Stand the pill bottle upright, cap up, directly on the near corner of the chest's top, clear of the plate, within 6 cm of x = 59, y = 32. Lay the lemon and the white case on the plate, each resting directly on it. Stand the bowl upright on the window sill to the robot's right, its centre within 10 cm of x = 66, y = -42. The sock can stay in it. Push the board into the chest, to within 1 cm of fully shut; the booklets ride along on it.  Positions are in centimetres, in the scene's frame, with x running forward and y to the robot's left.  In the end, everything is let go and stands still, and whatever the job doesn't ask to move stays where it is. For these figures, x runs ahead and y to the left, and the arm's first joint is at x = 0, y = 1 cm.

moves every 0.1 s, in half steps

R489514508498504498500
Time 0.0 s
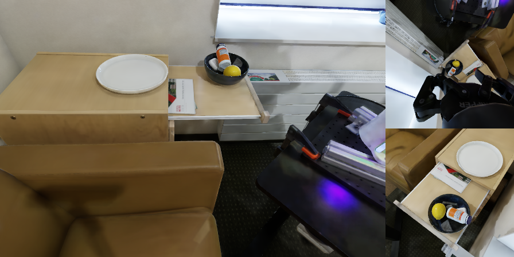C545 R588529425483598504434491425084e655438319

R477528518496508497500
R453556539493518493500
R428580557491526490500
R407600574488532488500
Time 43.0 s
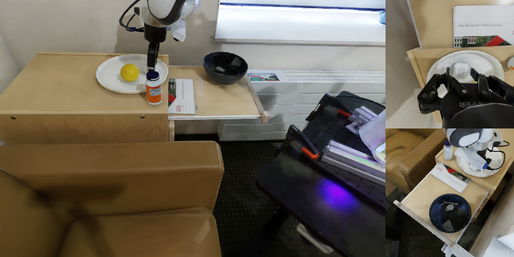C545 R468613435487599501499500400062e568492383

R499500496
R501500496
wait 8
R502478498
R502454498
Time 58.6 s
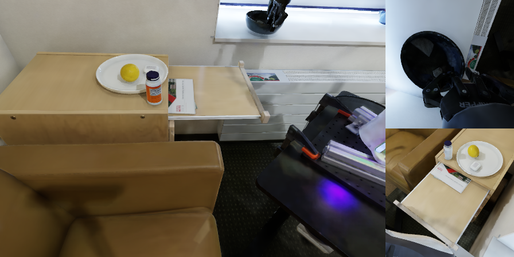C545 R597594509495599514520515403036e621466402

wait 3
R503478494
R504456490
R496432461498500502500
R489416431497502504500
R475448382493504507500
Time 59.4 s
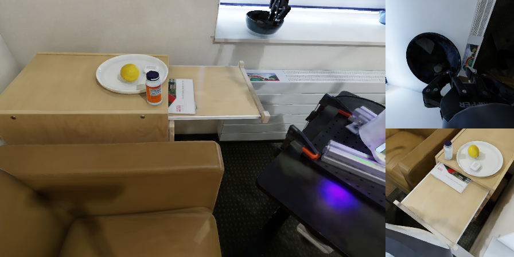C545 R597586505495599514519514403036e621461397

R459484343490504509500
R453522318490506511500
R452540312492508513500
R457556319494510513500
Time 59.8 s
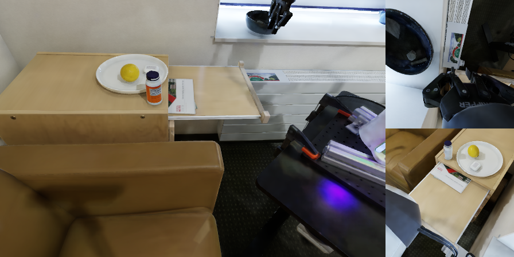C545 R590589480489599505517507402036e621452388

R462562327496510512500
R470572339496510512500
R474582350496510512500
R478592361496510512500
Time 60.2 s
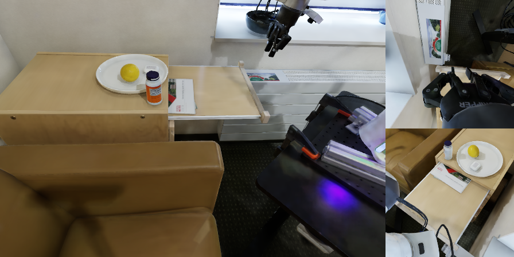C545 R584601453484599500512502401036e620449385

R483600369498508514500
R479616395498508512500
R475630417498506512500
R469628456500504510500
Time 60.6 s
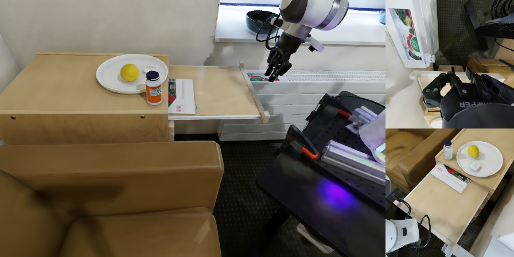C545 R584617433481598496508498400036e622455392

R462624488505502509500
R462596512505502509500
R459574528507502509500
R462544536507502507500
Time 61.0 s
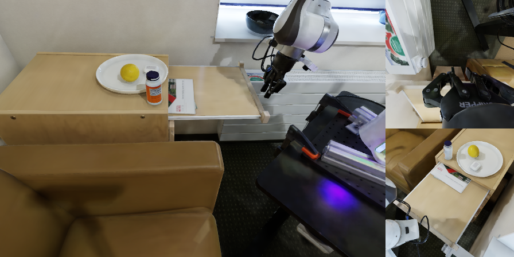C545 R583631428480598495508496400036e622466402

R466524537507502507500
R470512536507500505500
R472506532507500505500
R475504530507500505500
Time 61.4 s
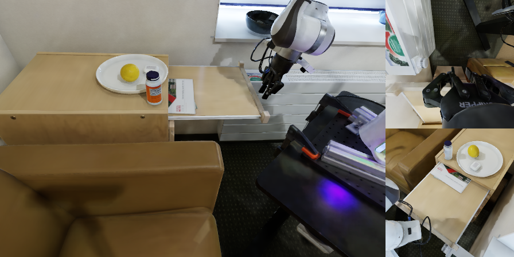C545 R582632430479598495507497400036e621469404

R475506528507500505500
R476506522505500505500
R482506513
R491504507
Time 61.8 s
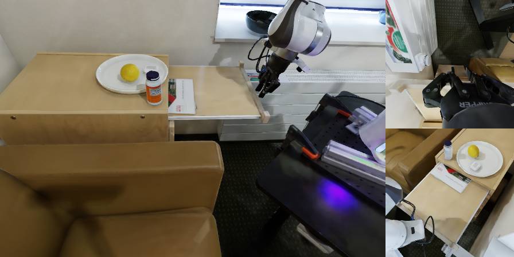C545 R579633433478597498508499400036e621470405

R497502504
hold
R502496500
R502496498
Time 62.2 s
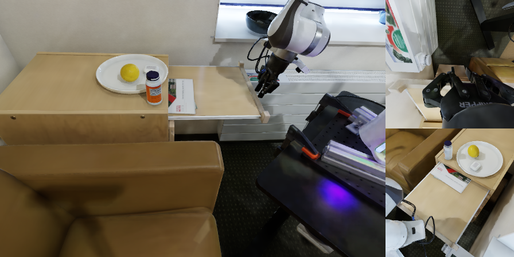C545 R578634433477597498508500400036e622471405

R502496498
R501496496
R501498496
R501498496
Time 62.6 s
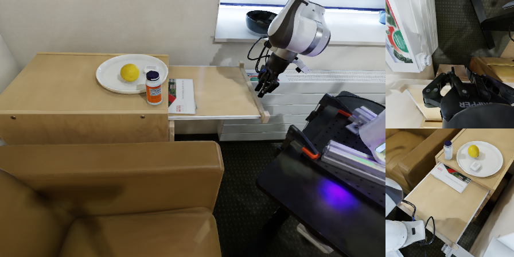C545 R578633433477597498507500400036e622471405

R501498496
R503498496
R487498494
R471498493
R457498493
R446500493
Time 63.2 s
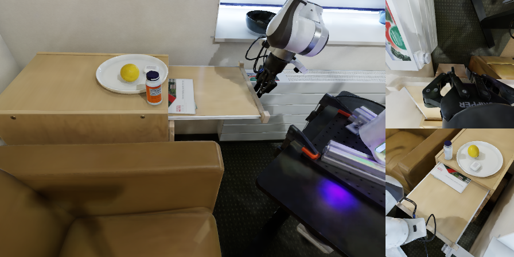C545 R575633432476597498507499400036e620471405

R426500496
R411500499
R387502499
R363502498
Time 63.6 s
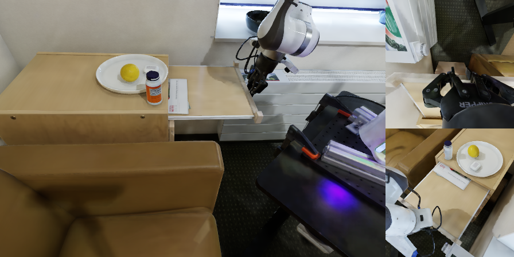C545 R565633431477597498508500400036e612471403

R348502497
R341502496
R341502496
R343504496
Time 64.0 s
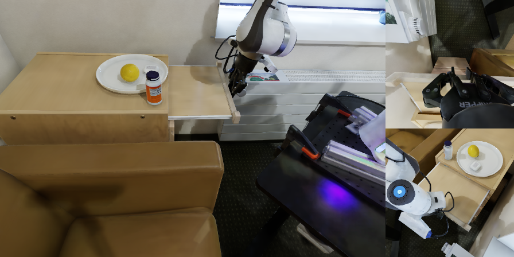C545 R544633429477597498507500400036e597473398

R344504497
R346504497
R344504497
R343506496
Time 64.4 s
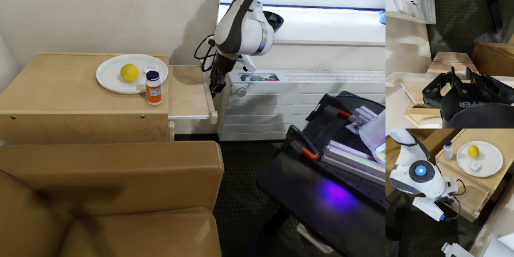C545 R525633428478597498508500400036e585476392

R343506496
R343506496
R358506499
R374506499
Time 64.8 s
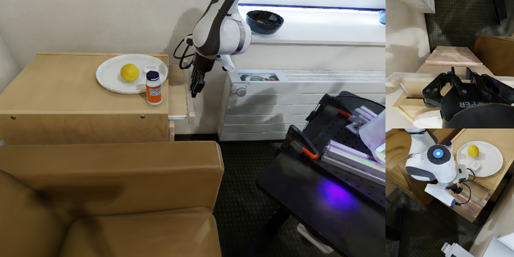C545 R506633426478597498507500400036e575481386

R400506502
R420506503
R439506504
R446506505
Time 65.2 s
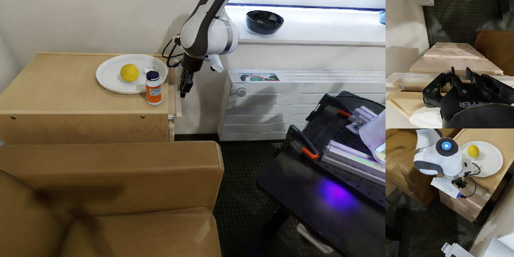C545 R497633426477597498507499400036e571484383

R459504505
R467504505
R473504504
R477504504
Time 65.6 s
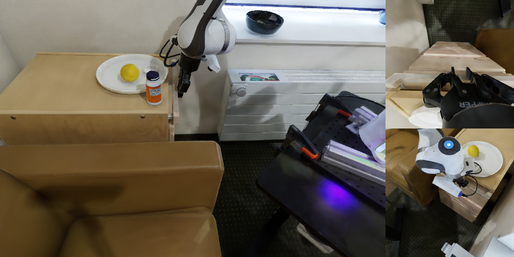C545 R495633426477597498507499400036e570486382

R479502503
R480502501
R484500499
R490500500
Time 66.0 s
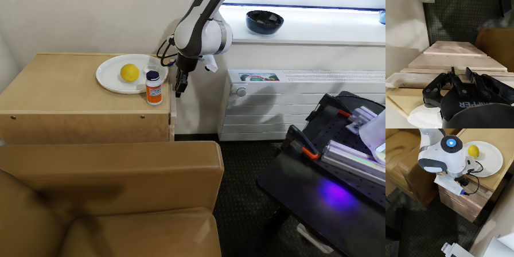C545 R493633426478597498508500400036e569487381

hold
hold
hold
hold
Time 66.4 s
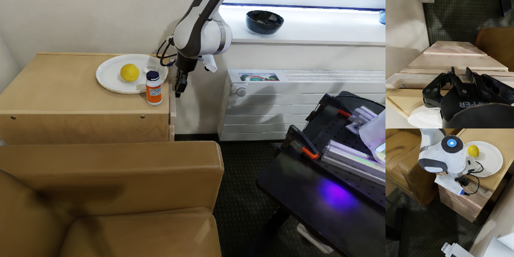C545 R493634427478597498507499400036e569487381

hold
R516494501
R532490501
R558468504
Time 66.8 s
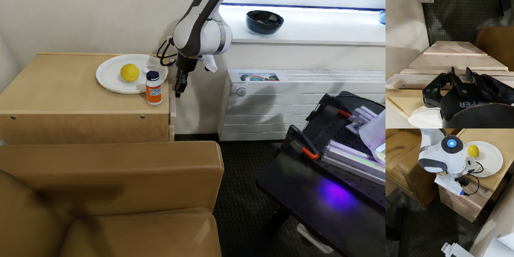C545 R493633427478597498506499400036e569486381

R586444504
R601414501
R605392493
R596390485
